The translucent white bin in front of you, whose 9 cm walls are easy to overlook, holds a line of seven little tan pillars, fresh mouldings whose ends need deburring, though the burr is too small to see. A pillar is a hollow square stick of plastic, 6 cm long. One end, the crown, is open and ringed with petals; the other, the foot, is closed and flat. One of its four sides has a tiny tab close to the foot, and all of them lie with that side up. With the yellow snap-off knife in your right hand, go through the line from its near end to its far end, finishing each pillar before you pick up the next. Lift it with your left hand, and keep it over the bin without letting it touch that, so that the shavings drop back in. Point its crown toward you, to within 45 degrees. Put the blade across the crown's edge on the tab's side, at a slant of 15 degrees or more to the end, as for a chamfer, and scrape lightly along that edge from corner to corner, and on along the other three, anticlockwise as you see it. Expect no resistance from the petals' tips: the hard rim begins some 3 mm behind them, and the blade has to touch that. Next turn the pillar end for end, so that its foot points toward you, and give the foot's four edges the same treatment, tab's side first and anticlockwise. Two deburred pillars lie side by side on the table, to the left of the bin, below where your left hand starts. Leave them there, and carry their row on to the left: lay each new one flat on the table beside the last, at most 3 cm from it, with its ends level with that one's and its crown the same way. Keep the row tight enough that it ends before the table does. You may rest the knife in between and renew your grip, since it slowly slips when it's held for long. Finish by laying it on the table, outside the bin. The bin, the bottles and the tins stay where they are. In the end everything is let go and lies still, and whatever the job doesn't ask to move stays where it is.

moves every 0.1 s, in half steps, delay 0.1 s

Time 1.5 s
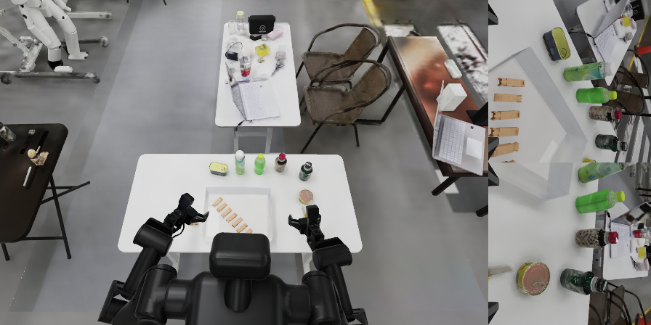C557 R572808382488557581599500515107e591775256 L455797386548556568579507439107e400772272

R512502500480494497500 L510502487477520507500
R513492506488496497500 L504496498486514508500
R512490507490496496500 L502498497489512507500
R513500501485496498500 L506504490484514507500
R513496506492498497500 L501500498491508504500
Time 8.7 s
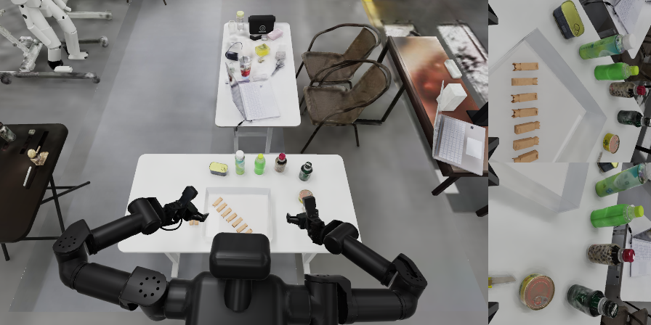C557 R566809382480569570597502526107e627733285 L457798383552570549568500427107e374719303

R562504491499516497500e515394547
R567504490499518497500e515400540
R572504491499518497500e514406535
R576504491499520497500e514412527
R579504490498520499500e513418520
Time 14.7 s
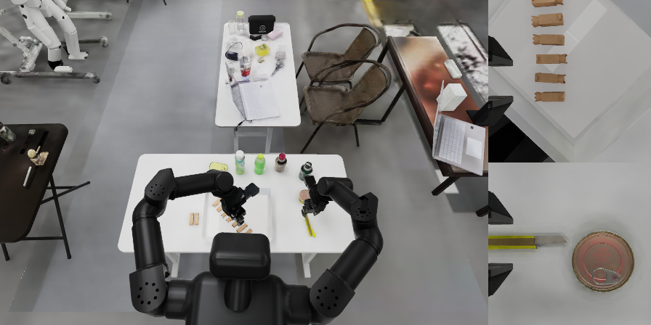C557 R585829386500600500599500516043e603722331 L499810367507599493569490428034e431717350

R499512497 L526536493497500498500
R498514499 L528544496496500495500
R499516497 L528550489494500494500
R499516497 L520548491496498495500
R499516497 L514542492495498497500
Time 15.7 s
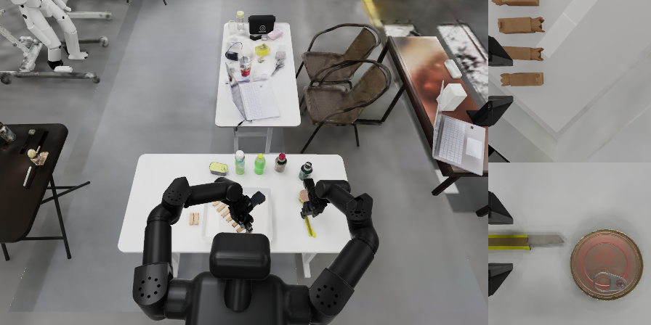C557 R585835386500600500599500516043e601725332 L507827364513598486568481429034e440729349

R498512499 L504514498
R499512497 L504512498
R499512497 L505512496
R500512500 L504516498
R498510499 L502512497
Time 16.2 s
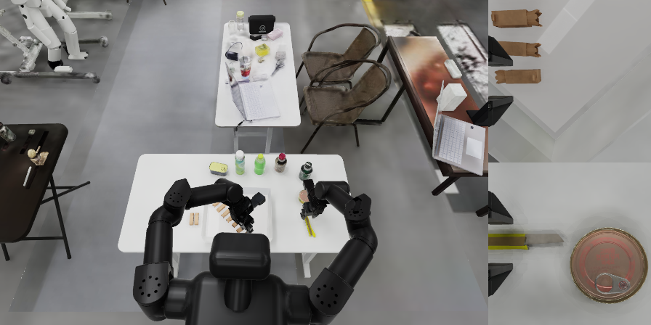C557 R585838386500600500599500516043e600726332 L507830364514598485568480430034e441732348

R499510497 L502510497
R499512497 L503512499e500518493
R499510497 L501510498e499518494
R498506499 L503504495
hold
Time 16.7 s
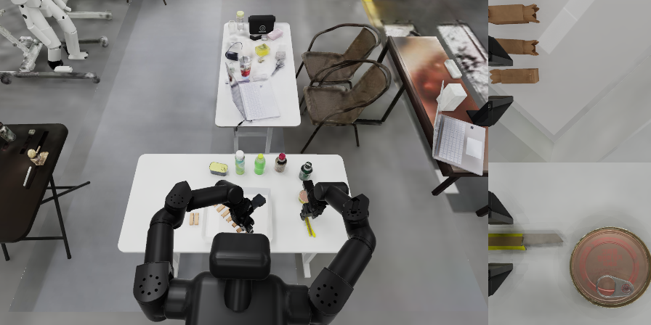C557 R585839386500600500599500516043e599727332 L508832364514598485568479430034e441735347

hold
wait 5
R500508500 L501514498
R500514500 L502530497
R499516497 L503536492
R501514498 L504536490
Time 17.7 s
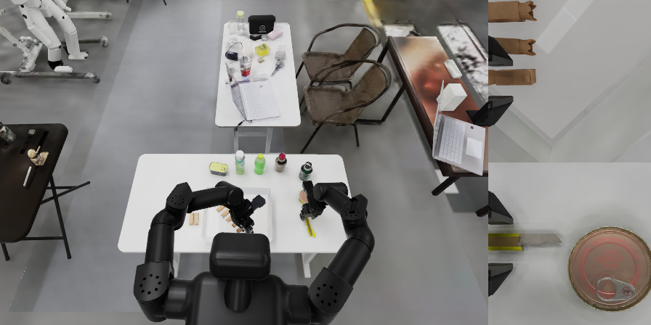C557 R585842386500600500599500516043e599728332 L508836363514598485568479430034e442737347

R500510500 L504528493
R500508500 L503520495
R500504500 L501514498
L501510498
R500500500502502501460 L501506498498500499466e500512496
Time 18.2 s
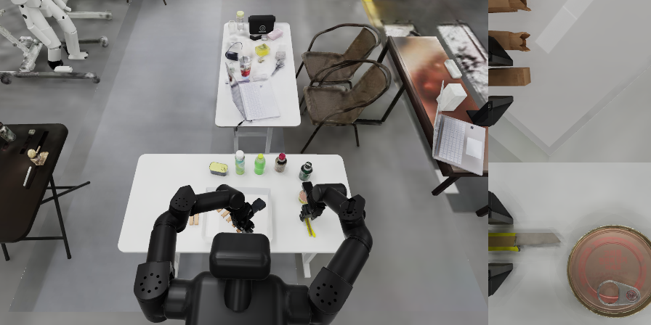C557 R585843386500600500599500516043e598730333 L508841362514598485568479430034e444739346

R500500500502502501460 L501502498498500499466e499512494
R501500498500500500469 L504500498498498499478
R502502497498500499478 L500500500500500500484
R501502498500500500478 L500500500500500500484
R499502497500500500478 L500500500500500500484
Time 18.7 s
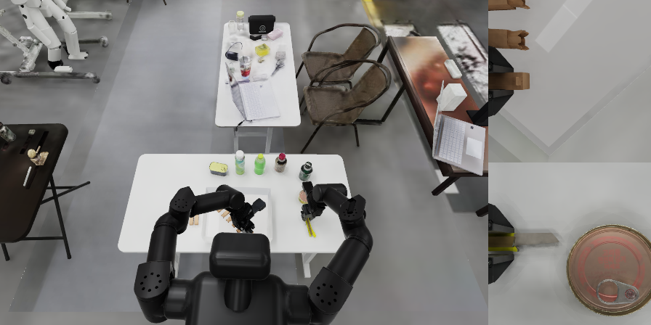C557 R585843386500600500599500515023e599729332 L508841362515598485568479430017e443740345

R499482497 L495476504
R499462497 L492450509
R494428501 L492434516502494489490
R489406503 L494432517504488482490
R482406498505496503490 L492446514504486479490
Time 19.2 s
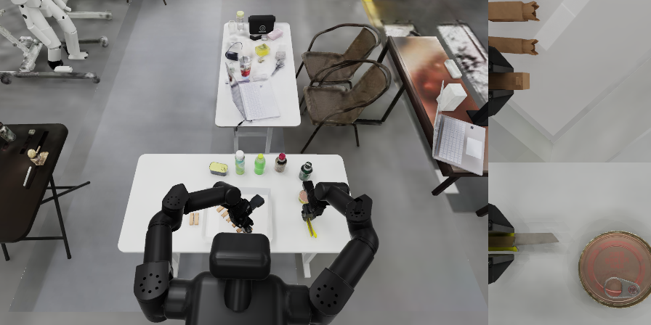C557 R584832383500600499599500516023e603724330 L506831364521597486570476433017e435737346

R479416496507492504490 L497454508503488476490
R476424490505490503490 L496460507503488476490
R483448497503492502490 L497474505502492485490
R478450493505490503490 L498476503500492486490
R470442484507486504490 L500468504501490479490
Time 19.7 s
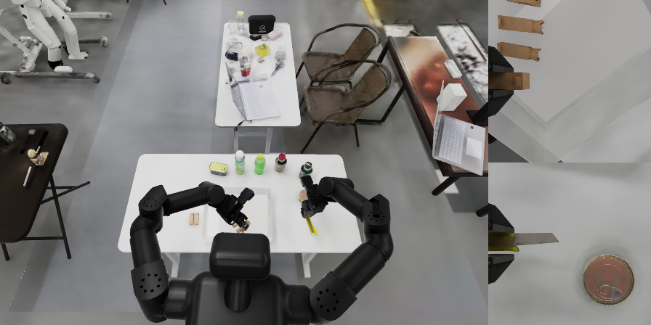C557 R579818380498600501597501524023e610715325 L506822366538592491571465439017e419736343

R462432481507484504490 L495464508502486478490
R475452491505490503490 L498476503501492487490
R470458488505488503490 L498478503500492486490
R462454478505484503490 L500470504499490478490
R450446474507482504490 L492468509500488477490
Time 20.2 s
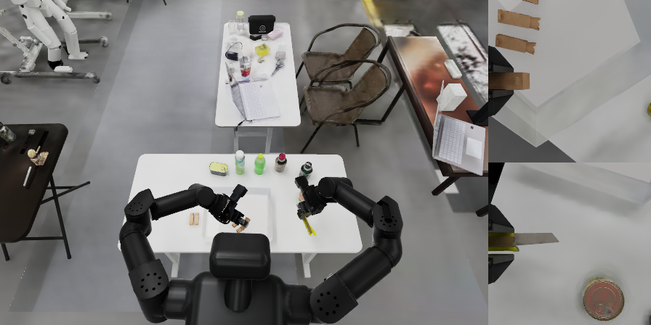C557 R570806374495600504593503536023e614711321 L505815368553584496570453445017e410736338

R469460485507490504490 L496478502500492486490
R465464485505490503490 L498478503500492486490
R453462478505486503490 L500470504498490480490
R441456473507482504490 L493470507499488478490
R463470484505488503490 L495480504500494486490
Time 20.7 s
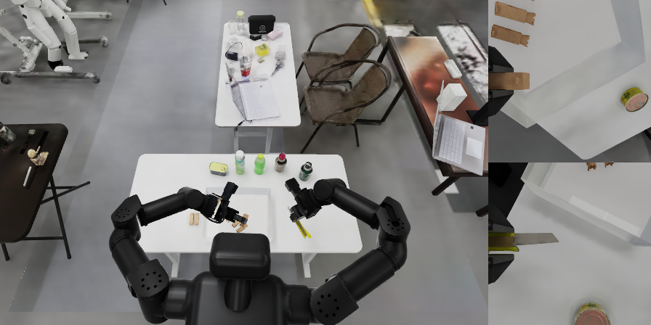C557 R559797367492599507588504548023e616708319 L504808369567574501565442452017e401737332

R460474485505488503490 L496480502498494485490
R447472479507486504490 L499472506498492480490
R434466473507482504490 L493472507498490477490
R456476484505488503490 L497482505498494485490
R452480487505486503490 L495482504498492485490
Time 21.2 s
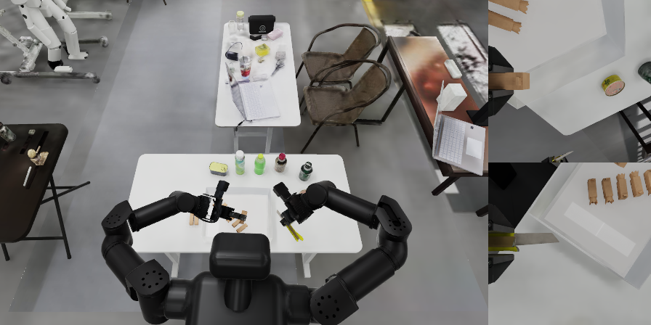C557 R548792361488599509582505557023e615706320 L503803370577563504558431457017e395737327

R442480483505482503490 L497472505498490477490
R433476479507480504490 L494472506496490476490
R433480482508480505490 L494468506494490472490
R429482482508476505490 L496462507494490468490
R448488489505482503490 L495478504497494479490
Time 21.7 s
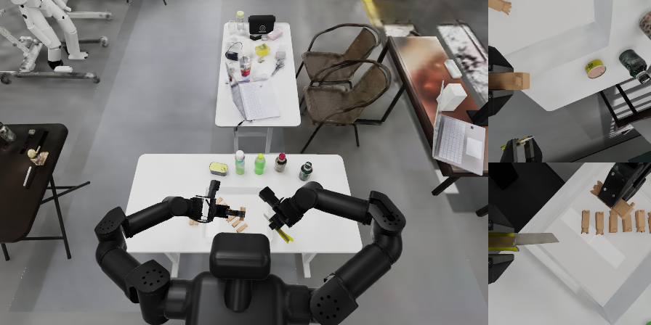C557 R533788357483598512571504570023e610705325 L502794372590543509543417464017e391739322

R451492491505480503490 L496478502496494476490
R446494492507476504490 L496466507493492465490
R441494492507472507490 L490472508490490463490
R447496495507472507490 L493476507490490463490
R453498496508472505490 L494478506490492463490
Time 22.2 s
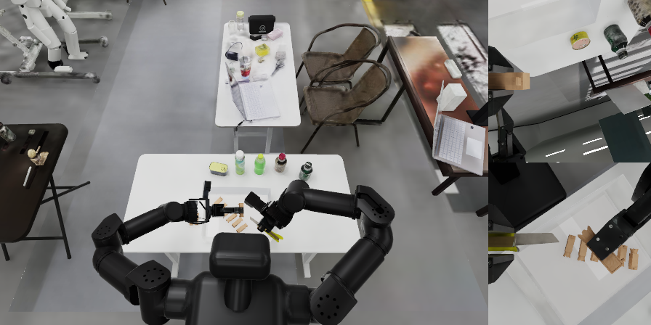C557 R521787355477596513555502584023e604705331 L502787373598516513519406472017e389742317

R457498497508472505490 L495482504490494463490
R463498498506472506490 L498484503490496463490
R468498502506474506490 L499486502489498465490
R481498500505484503490 L499494502494498480490
R484498499503488502490 L501494503496500483490
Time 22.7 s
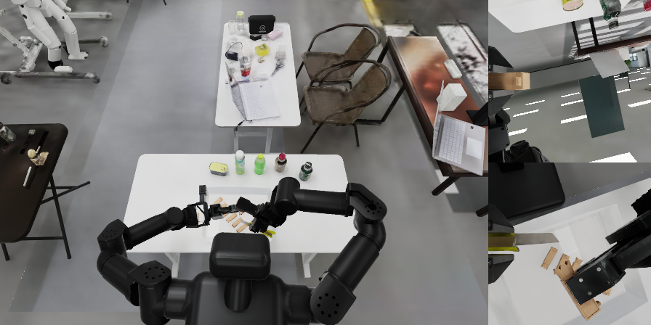C557 R513787355470595513535499594023e600706334 L501783374598488516492402480017e391747316

R483498501503486502490 L501488503496500481490
R483496501503490502490 L502494501495500485490
R486498500 L500498500499500494490
R485498502
R488498504
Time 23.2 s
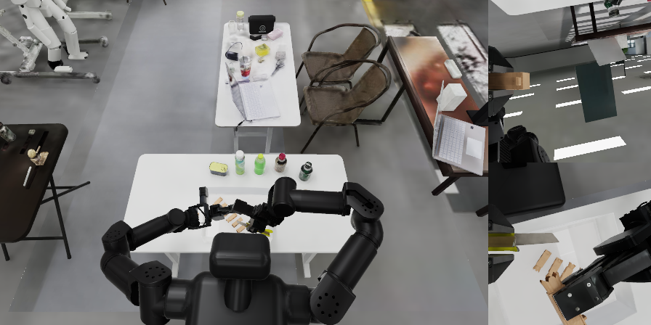C557 R510788355469594512529497596023e598706335 L501781374597479516482403482017e393749316

R488498504
R487498506
R489498503
R494498501
R497498501
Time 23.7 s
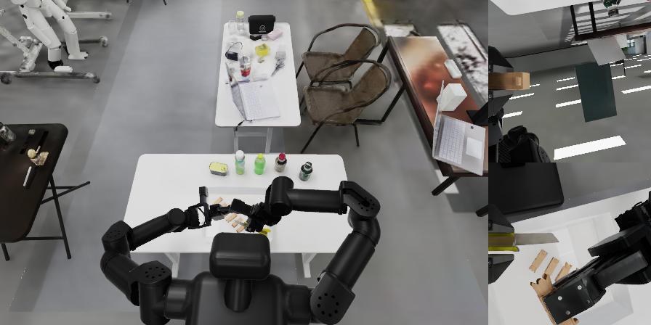C557 R508788356469594512529497596023e597706336 L501781374596479516482403481017e393749316

R496498502
R496496502
R499496502
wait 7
R499498509
R499496516
R502496520499498502490
R500496519
R504496519
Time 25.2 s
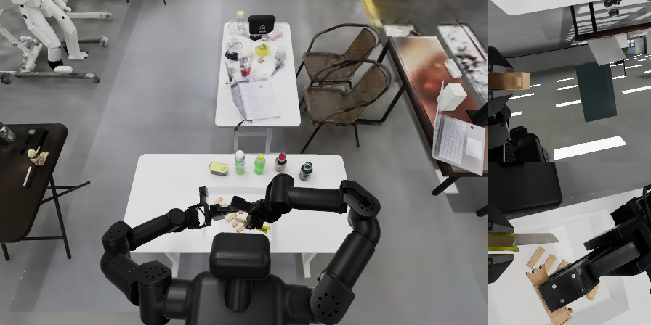C557 R508787359467594512528498596023e596706336 L501781374597479516482403481017e393749316

R503496518
R503496511
R501496510
R502498513
R501498510
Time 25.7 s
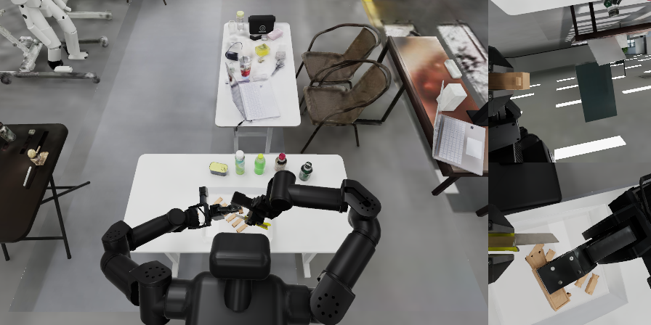C557 R509786363467594512529498596023e596705336 L501781374597479516482403481017e393749316

R500498507
R502498508
R501500506
R501500503
hold
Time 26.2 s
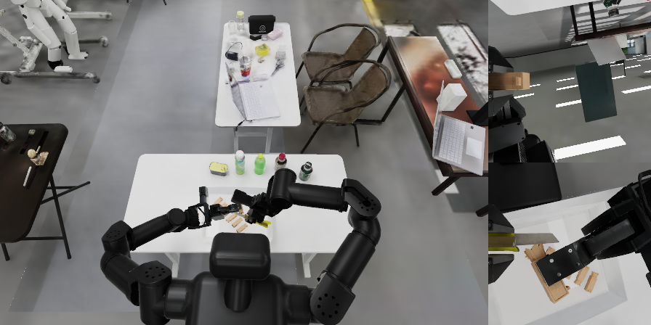C557 R509786364467594511528498596023e596705337 L501781374597479516482403481017e393749316

R501500503
R501500503
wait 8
R502504504
R503510507
R504514505
R504516505
R505516503
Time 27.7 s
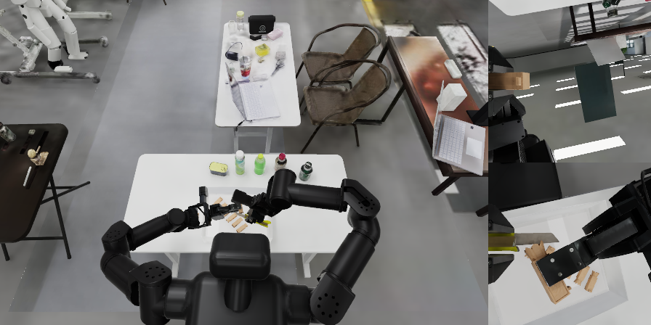C557 R509787365467594511528498596023e596706337 L501781374596479516483403481017e393749316

R505516503
R506518506502496504490
R505520508507492507490
R504520505515488514490
R501518498519482519490
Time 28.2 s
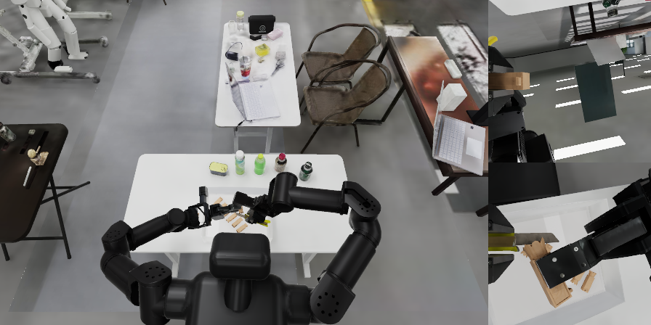C557 R509790369461590518523491597023e600709334 L501781374597479516482403481017e393749316

R501520479515476521490
R500522481515476521490
R502522485514478518490
R502520485514478518490
R502518489515476521490
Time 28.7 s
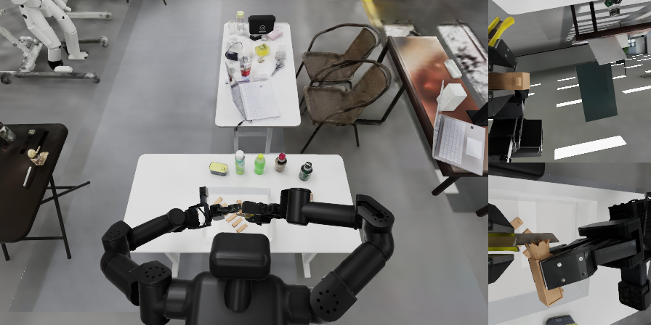C557 R508792369441577524505473596023e610715325 L501781374597479516482403482017e393749316

R503518492515476521490
R504518498516478519490
R501516498516478519490
R500516500513480517490
R499514502512482515490
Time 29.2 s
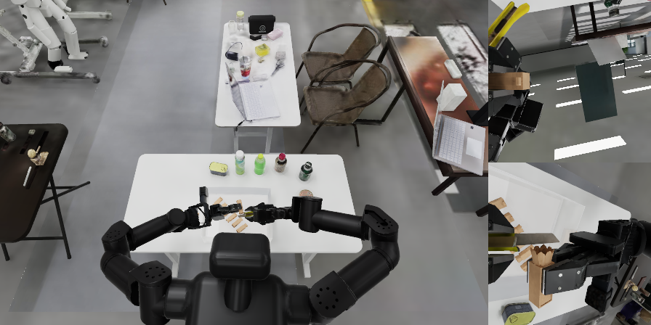C557 R507793372423560523492455589023e615720320 L501781374597479516482403481017e393749316

R497510501510486511490
R494508499505488510490
R491504499507488511490
R491506499506490509490
R493506496501494503490
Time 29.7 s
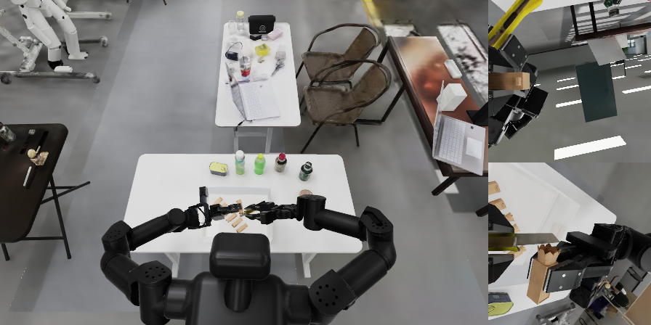C557 R506793374415550520488446583023e614724320 L501781374597479516482403481017e393749316

R495504492
R496502491
R496500491
R496500491
R495500492
R498500496
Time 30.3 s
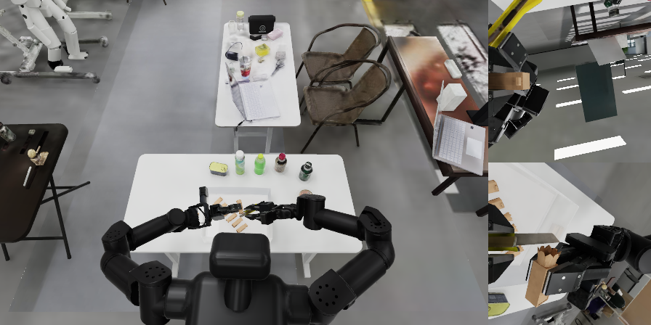C557 R506794374415550519487446583023e613724321 L501781374597479516482403481017e393749316

R498502496
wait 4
R496498502
R494496506
R495494508
R498494511
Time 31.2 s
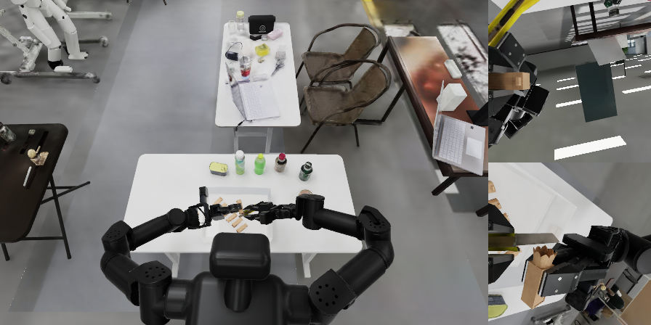C557 R505794374415550518486447584023e613725321 L501781374597479516482403481017e393749316

R499494509
R501496506
R502498504
R502498504
R502498504
R502498504
R501498503
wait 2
R504498505500498500490
R507498504
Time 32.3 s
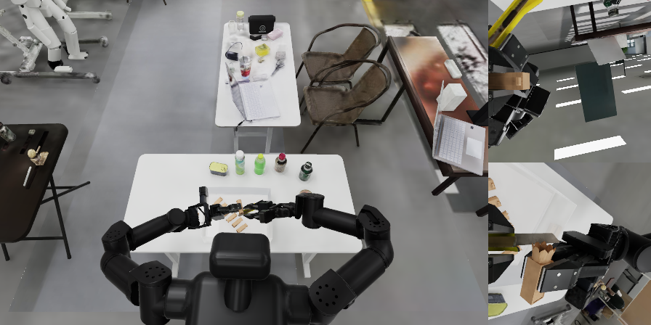C557 R505793374415550517486447583023e612724321 L501781374596479516482403481017e393749316

R508498505
R511496505
R516496505
R516496505
R518496504499500494490
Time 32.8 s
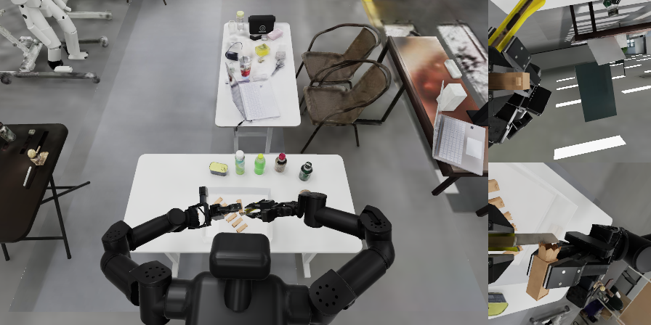C557 R507792375415550517485447583023e613723321 L501781374596479516482403481017e393749316

R520496505498500487490
R518496497499500476490
R516496486497498467490
R512490481496496465490
R511488486498498466490
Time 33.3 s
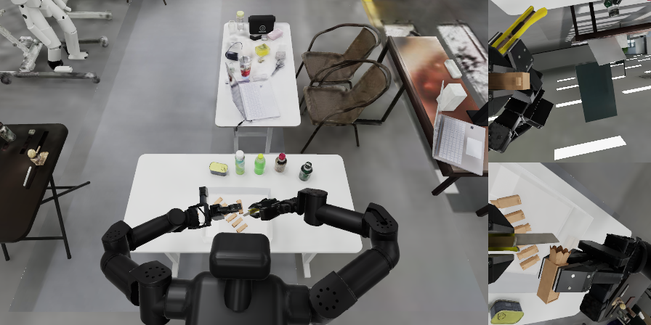C557 R513792374429569515473455585023e614716321 L501781374597479516482403481017e393749316

R506484490498496466490
R502482489496496465490
R498478496499496464490
R497478498499494464490
R493482503497494470490
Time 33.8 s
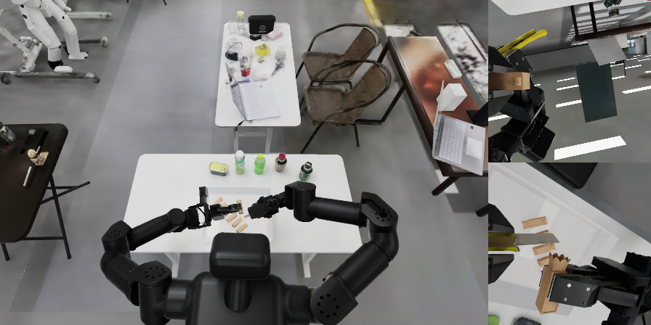C557 R515789372455589511459469586023e609707327 L501781374597479516482403481017e393749316

R490484508497496475490
R493492507500498486490
R493496503
hold
hold
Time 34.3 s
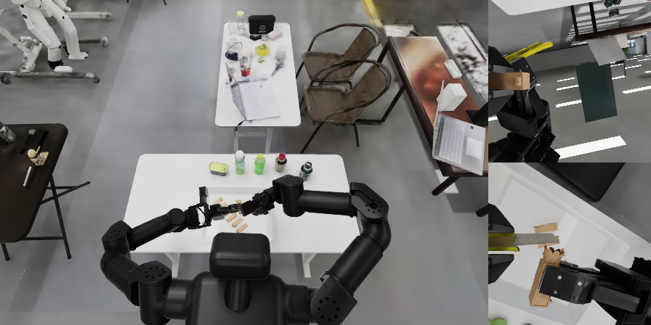C557 R514787374465593510455474585023e602701332 L501781374597479516482403481017e393749316

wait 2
R498504503
R496506507
R496504507
R494502506
R496502502
hold
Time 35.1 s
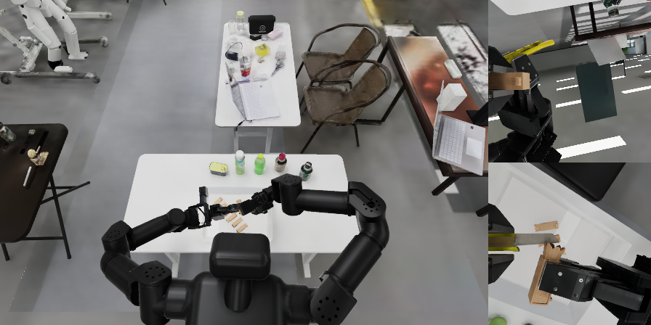C557 R513787375465593509455474585023e601701333 L501781374597479516482403481017e393749316

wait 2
R497496501
R496492502
R496486500
R496482500
R496480500
R497482501
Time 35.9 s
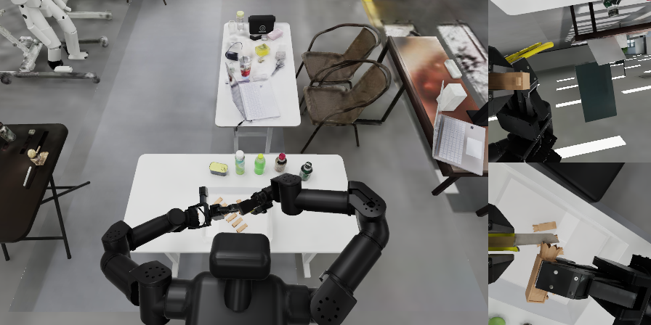C557 R512785374465593509454475585023e601701333 L501781374597479516482403481017e393749316

R497484501495502504490
R498486499490506508490
R505496492481512512490
R508506484472516515490
R508512479467516515490
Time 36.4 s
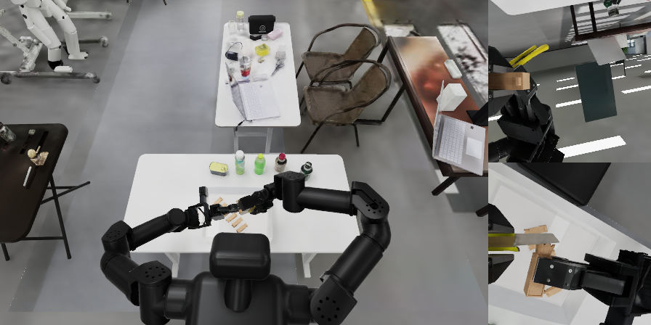C557 R512784372458591499462483591023e603703332 L501781374597479516482403481017e393749316

R508514479467516515490
R503512480466516517490
R502512482466516517490
R499510483466516517490
R496510483467516515490
